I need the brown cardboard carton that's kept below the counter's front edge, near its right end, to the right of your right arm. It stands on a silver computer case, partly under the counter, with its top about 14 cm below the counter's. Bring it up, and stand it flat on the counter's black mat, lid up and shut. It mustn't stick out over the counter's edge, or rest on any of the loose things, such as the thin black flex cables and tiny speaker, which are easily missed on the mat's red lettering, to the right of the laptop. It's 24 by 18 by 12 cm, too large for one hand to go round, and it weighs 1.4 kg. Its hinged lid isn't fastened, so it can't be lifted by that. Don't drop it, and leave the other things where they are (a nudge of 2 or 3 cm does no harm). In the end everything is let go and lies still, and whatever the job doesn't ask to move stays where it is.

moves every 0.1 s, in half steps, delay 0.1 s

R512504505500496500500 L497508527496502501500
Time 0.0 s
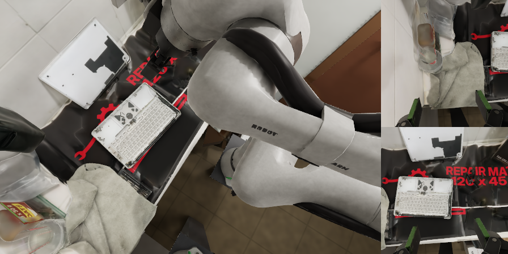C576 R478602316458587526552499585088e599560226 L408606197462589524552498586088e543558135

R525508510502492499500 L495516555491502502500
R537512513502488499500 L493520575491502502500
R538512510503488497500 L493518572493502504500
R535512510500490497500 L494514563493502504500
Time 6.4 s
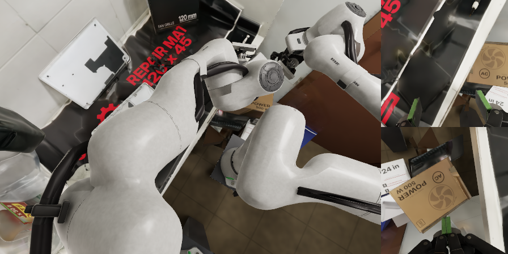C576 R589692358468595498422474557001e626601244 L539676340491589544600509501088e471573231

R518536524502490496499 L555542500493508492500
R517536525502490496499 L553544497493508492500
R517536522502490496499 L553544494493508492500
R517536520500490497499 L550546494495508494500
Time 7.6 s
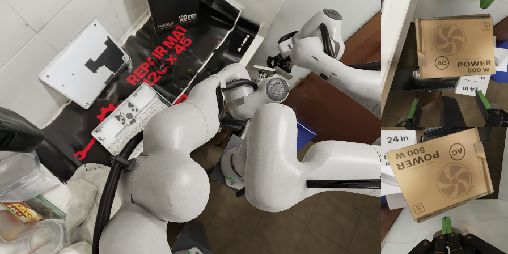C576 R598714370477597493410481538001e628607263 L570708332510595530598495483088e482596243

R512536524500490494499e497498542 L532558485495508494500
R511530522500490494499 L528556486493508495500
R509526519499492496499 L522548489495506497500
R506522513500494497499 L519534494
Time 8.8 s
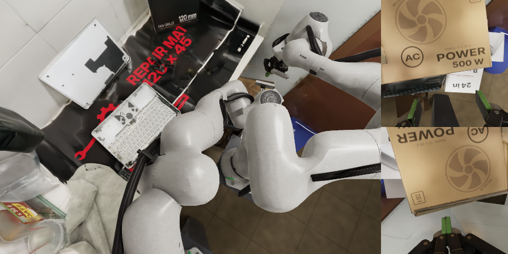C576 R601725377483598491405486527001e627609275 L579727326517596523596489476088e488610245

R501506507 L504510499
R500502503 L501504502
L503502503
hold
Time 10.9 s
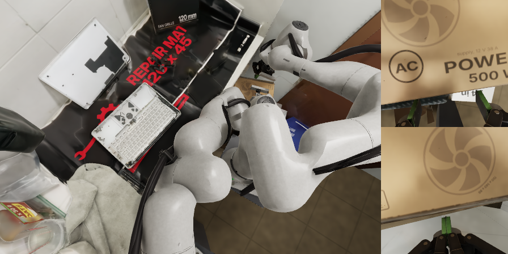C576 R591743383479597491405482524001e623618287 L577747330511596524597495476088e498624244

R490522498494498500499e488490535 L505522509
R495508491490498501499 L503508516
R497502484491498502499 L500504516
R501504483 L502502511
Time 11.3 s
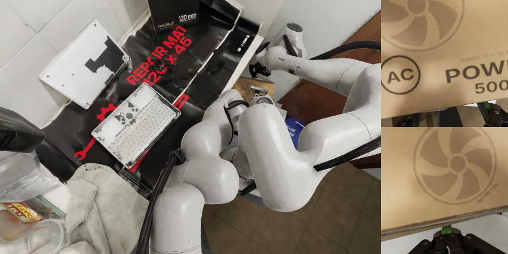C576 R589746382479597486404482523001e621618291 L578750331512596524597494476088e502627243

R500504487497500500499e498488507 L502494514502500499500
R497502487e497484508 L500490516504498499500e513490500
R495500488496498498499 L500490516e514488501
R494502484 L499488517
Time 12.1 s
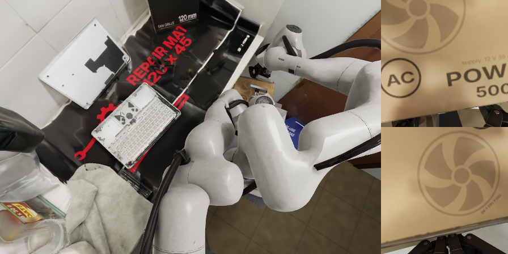C576 R588747380478596484404482523001e621617292 L578750333512596525597494476088e504627243

R493502480 L499488517e507494499
R494502481 L499488517
R494502481 L499488517
R494502481 L499488517
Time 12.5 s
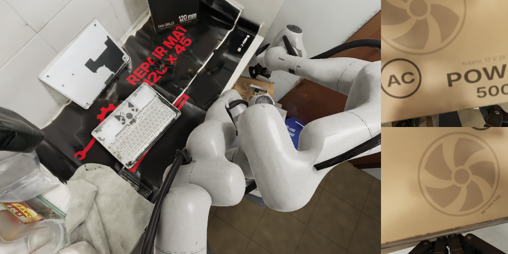C576 R588747380478596484404482523001e621617292 L578750333512596525597494477088e505627243

R494502481 L499488517
R494502481 L499488517
R492506475494498500499 L500486521505500496500
R491510468493498501499 L501486526
R490506467493498501499 L502480530505498496500
R490504464492498499499 L502476533506498495500
R489500462492498499499 L503472537507498496500
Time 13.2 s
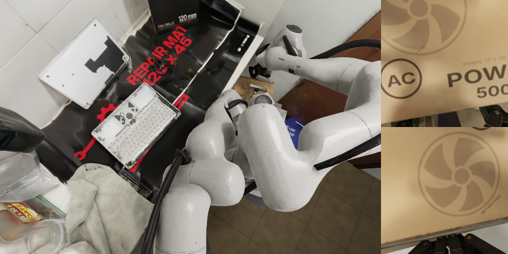C576 R588747380478596484404482523001e621617292 L578749333513596524597493477088e505627243

R490500461490498501499 L503472537507500496500e507494499
R490492461490498501499 L502466536509500498500
R492486460490498501499 L503460534510500496500
R490486458490498501499 L505462533510500496500
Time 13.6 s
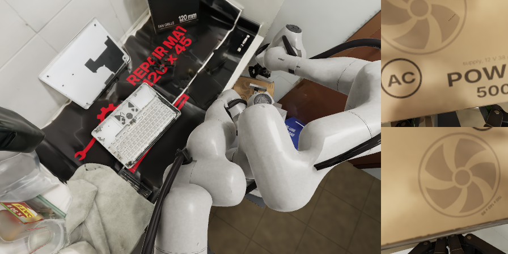C576 R588747380479597485404483523001e621616292 L578749334514596524597492477088e505626243

R489492459490498504499 L502468533509500498500
R487500461490498504499 L502474533509498498500
R489500459490498504499e502488496 L503474534509498498500
R490500461490498501499 L503474534509500498500
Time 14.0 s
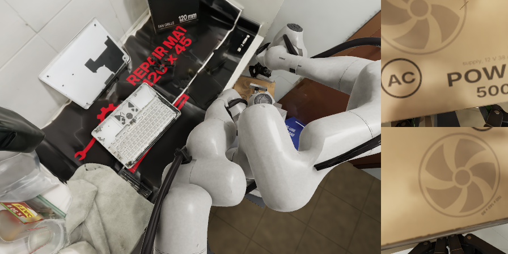C576 R588745380478596485404482522001e621615292 L578747334514596524597492477088e505625243

R490500461490498501499 L502474536509500498500
R487500461490498501499 L502474536509500498500
R490498461490500501499 L503474534509500498500
R490500461490500501499 L503474534509500498500
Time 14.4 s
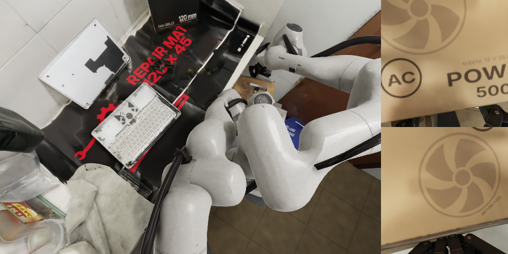C576 R588746380479596485404483523001e621614293 L578747334514596524597492477088e505625243

R490498461490498501499 L503474534509500498500
R489500459490498501499 L503474534509500498500
R489500459490498501499 L503474534509500498500
R492490454489500502499 L503462537509502498500
R495482449489504502499 L504452539510506496500
R501474446489510502499 L504444536510512496500
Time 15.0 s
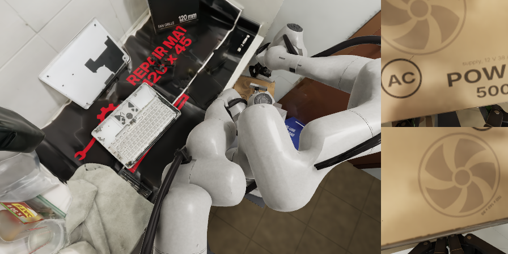C576 R589744380479597485405483525001e621613291 L578746334514596524597492475088e504623244

R500474442487512503499 L502444533512514495500
R505470438488516505499 L506440532513518497500
R509466437488518505499 L512436529515520495500
R513458433488518505499 L521430524512522495500
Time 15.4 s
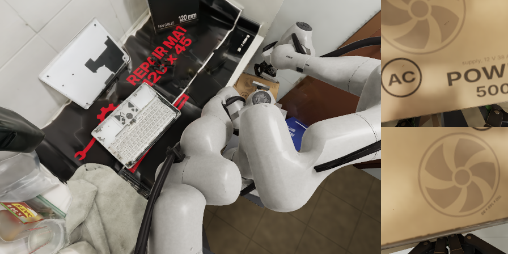C576 R594739378477596487408482536001e623610287 L578741333517596524593492464088e500619244

R512458431487518503499 L525428523512522492500
R511454433487518506499e514470440 L525426523510522494500
R509450434487518506499e512470437 L530422522510522494500e493462501
R508438435488520508499 L532412522510522494500e494456500
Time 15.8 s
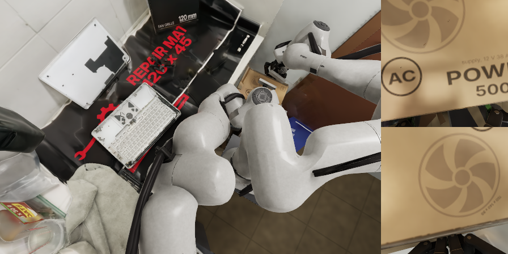C576 R603730373474596490415483550001e625603277 L579732332522595523586492449088e496613245

R505430438488520505499 L534402524509522492500
R497418444487518506499 L529392528508522493500
R491416447488516508499 L529388528508522493500
R486410454489514509499 L532386531508520493500
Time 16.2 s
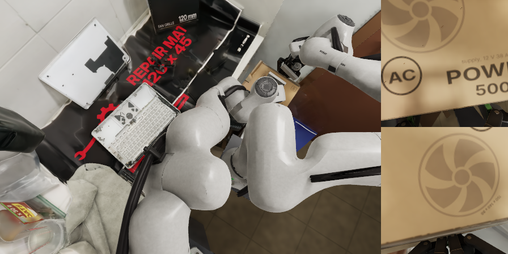C576 R612713368472596494426482565001e625594266 L581714333526595519575493434088e492603244

R486408456490514506499 L535386528506518492500
R479408463490512506499 L533384529506516492500
R473406468490510506499 L533382532506514492500
R468408472491508508499 L532382531505512493500
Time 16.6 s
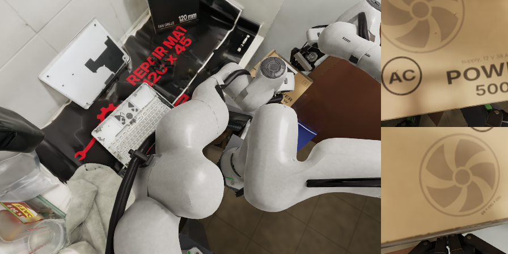C576 R616696367472596497433482572001e623585259 L582698335528595516567493426088e488596243

R465406475491506508499 L532384531505510493500e514460488
R450414479489502509499 L522392529506504492500e511458488
R442422484488498508499e488474489 L516398528508502491500
R420448490488496508499e493486501 L498426534508502491500
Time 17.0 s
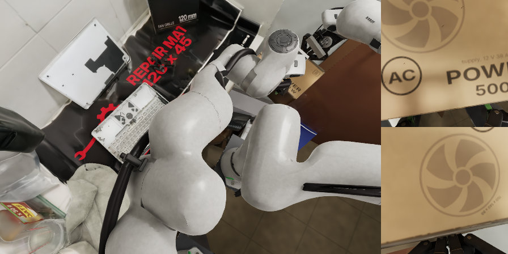C576 R616677369472596499437482575001e620577256 L581679338529595514563493423088e487588241

R405468494491496508499 L481446540506502492500
R394486496492498509499 L474464541506500492500
R397488497491498508499 L477466541508500491500
R397492494489498509499 L479468540508500491500
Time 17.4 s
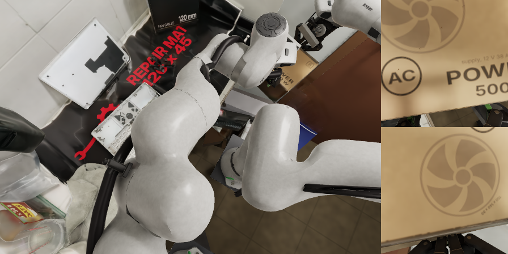C576 R605671373471596499437482575001e619576258 L569673343528595514563493423088e482585240

R394496496488496508499 L476472539508500491500
R394500496491496508499 L477474541509500492500
R395500495491498508499 L480476541508500491500e494504500
R397500494491498508499 L480478541508502491500
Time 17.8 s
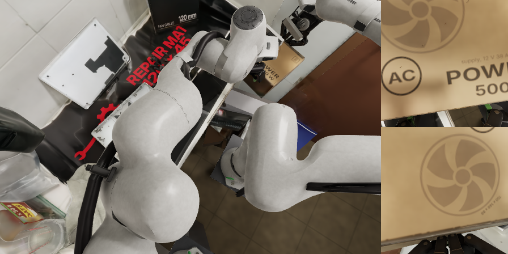C576 R592670379470595498436482575001e618575264 L556672348528595515563493423088e476585239

R394500494490498506499 L480478541508502491500
R391500496490498506499 L477478541508500493500
R393500495491496508499 L480478541506500492500
R394500494491496508499 L483478541508500491500
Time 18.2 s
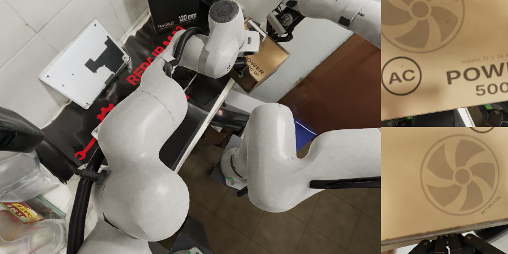C576 R576670384470595497436482575001e617575272 L540672354528595514563494422088e472587238

R394500494491498508499 L483480541508500491500
R391500493491498508499e494508539 L481480543508500491500
R391500493491498508499e493510541 L483478541508500491500
R391500493491496508499 L484478543508500491500
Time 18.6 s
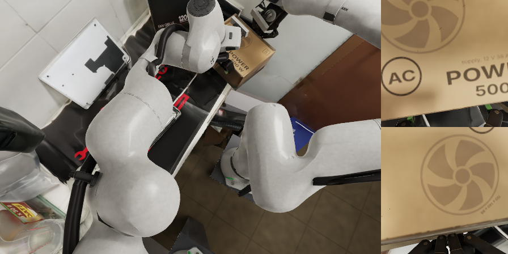C576 R565670388469595497436482575001e615575279 L529672358528595514563493422088e469589238

R391500493491496508499 L483480541508500491500
R391502493491498508499 L484480543508500491500e509514508
R390502492491498508499 L484480543508500491500e511514506
R390504492491496508499 L484484543509500492500
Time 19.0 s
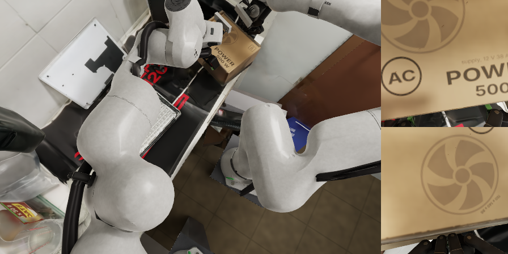C576 R549671393468595496436482575001e612576289 L513673363528595514563493422088e467593239

R390506492491496508499 L485486544509500492500
R394514491491498508499 L490498543508500491500
R399522487491498508499 L494506539508500491500
R422514480494498508499 L520498533509500492500
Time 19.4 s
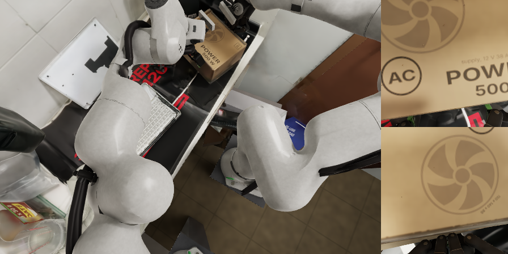C576 R538674397468595495436482575001e609577296 L502676367528595515562493422088e466596240

R438520477494498508499 L536502527509500492500
R447524472492498507499 L544506523506500492500
R444528472492496507499 L539512524506500492500
R441520472492496507499 L538506525509500492500
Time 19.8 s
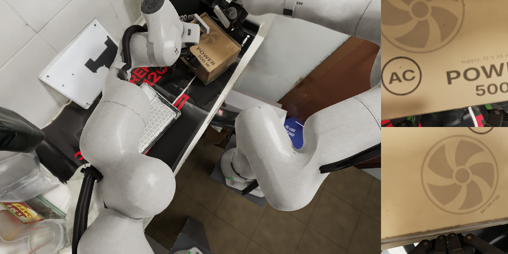C576 R535679398467594495436482575001e608580300 L499681368529595514562493422088e467600241

R447512472492498507499 L544496523509500492500
R448514468492498507499 L547496520508500493500
R448516468492498507499 L545498519506500492500
R454514471492498507499 L541498517506500492500
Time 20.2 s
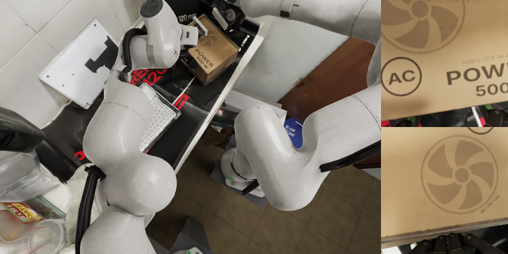C576 R534681398467594494436482575001e608581301 L498684369528595515562493422088e467603241

R458514476494498505499 L537498515506498492500
R463512479494498505499 L533496514505498493500
R469510482494500505499e504514505 L529496512505498493500
R470510484495500504499 L529496512506498495500
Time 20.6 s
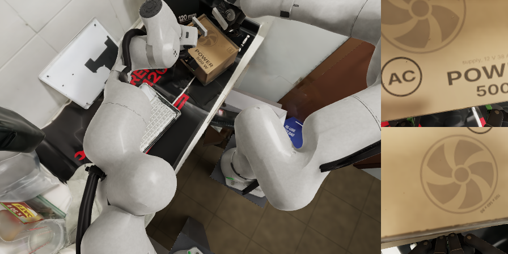C576 R534681398467594494437482576001e608581301 L498684369529595514562493422088e467603241

R472510482 L529496512506498495500
R470508481 L529496512505498496500
R470508481 L526496512
R470508481 L526496512
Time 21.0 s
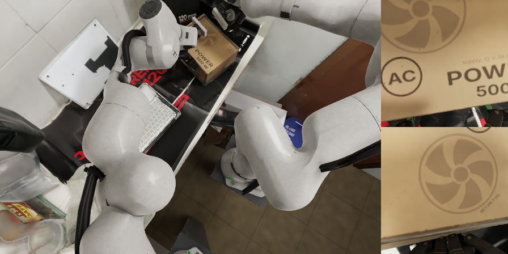C576 R534682399467594494437482576001e608582301 L498684369529594515562493422088e467603241

R472508479 L526496512
R472508479495498504499 L526496512505500496500
R470508481495498504499 L526496512505500496500
R470508481495498504499 L526496512505500496500
R472508479 L527496513505498496500
R472508479 L529496512505498496500
R482506489497500503499 L518496508
R492504497 L508496503502498496500
R507500508498502501514 L493496492
R523498520500502500510 L477494483
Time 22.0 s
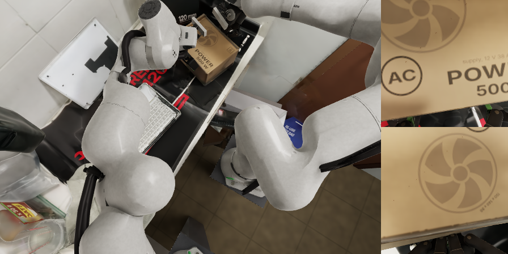C576 R534682399466594494438482576003e609582301 L498684369530594515562492422088e466602241

R527474522500500500540 L473470478
R520452514498500501540 L478448477
R508430503499500498540 L494428487
R507426499500500497540 L498426489
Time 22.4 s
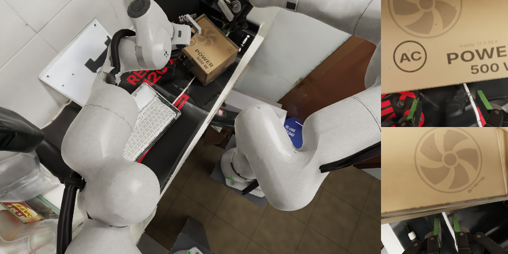C576 R538675403465593495439481577027e609582301 L494676366531594516563493422088e460596237

R503428497499498498540 L496430493
R506436498497500500540 L495434491
R506446498499500498539 L496444493
R503450497499500498530 L498450494e512474495
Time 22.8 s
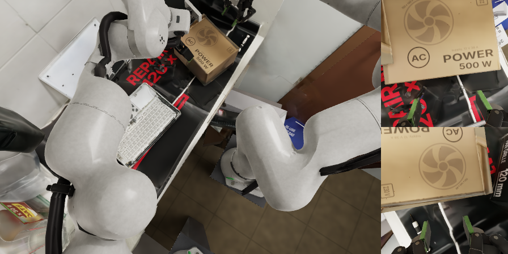C576 R539660404465594495439481577061e607576298 L493662365531594516563493422088e460590236

R500474497499500498522 L498474494e511484498
R502494499499500498514 L499494496
R500506497499500498505 L500506497
L499504498
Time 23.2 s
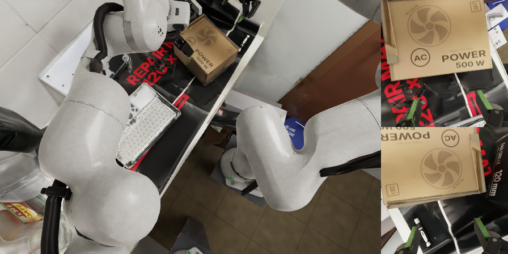C576 R540655403465594495438482577088e607574297 L493657365531594516563492422088e461586235

hold
hold
hold
hold
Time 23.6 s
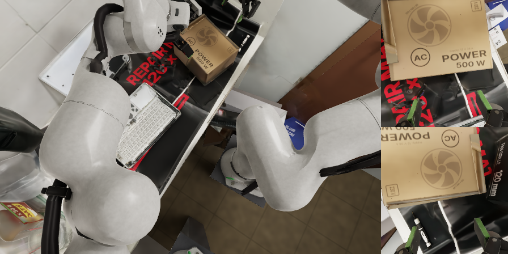C576 R539655403465594494439482577088e607574297 L493657365531594516563492422088e461587235

hold
hold
hold
hold
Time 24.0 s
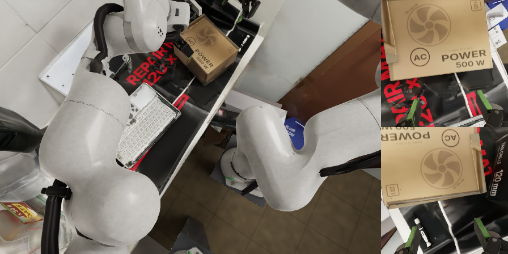C576 R540655403466594494438482577088e607574297 L493657365531594516563492422088e461586235

hold
hold
hold
hold
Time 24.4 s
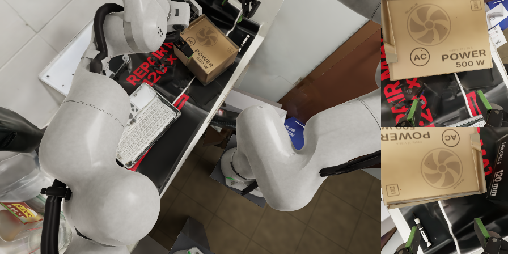C576 R540655403466594494438482577088e607574297 L493657365531594516563492422088e461586235

done
